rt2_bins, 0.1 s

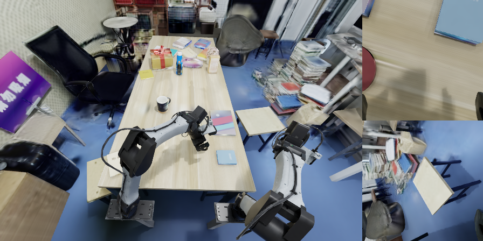R 256 -489 223, 46 -69 -56, -45 36 -82, 98. L 315 -89 113, 10 -46 -88, -95 -30 5, 98. Camera -113 34 802, 64 -1 -77, 2 -100 3

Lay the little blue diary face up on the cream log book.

0 125 124 130 128 128 125 0 126 121 126 129 127 124 1
